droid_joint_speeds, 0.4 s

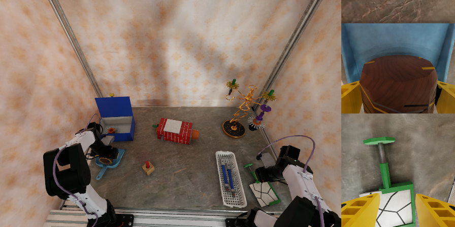R joints -32 69 41 -45 -4 -42, 210 -422 83, 28 -10 -95, 17 -97 15, 45. L joints 24 100 64 -48 3 25, 305 411 52, 12 -1 -99, -8 -100 0, 81. Camera -86 24 823, 69 3 -72, 4 -100 -1

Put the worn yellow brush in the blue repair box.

[0.00, 0.00, 0.00, 0.00, 0.00, 0.00, 0.51, 0.00, -0.01, -0.01, 0.03, 0.01, 0.00, 0.00]
